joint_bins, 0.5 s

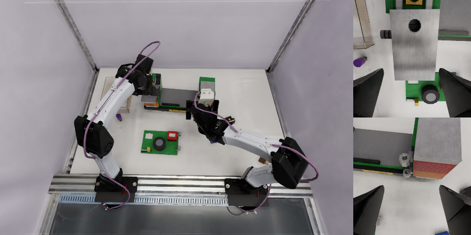R joints 50 80 52 -4 44 23, 325 -88 175, 92 2 -39, 3 -100 2, 89. L joints -23 101 100 -58 -10 -17, 388 168 212, 54 -3 -84, -5 -100 0, 89. Camera -173 12 956, 50 1 -87, 2 -100 -1

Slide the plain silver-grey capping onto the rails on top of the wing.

128 128 128 128 128 128 255 112 82 79 166 109 132 255
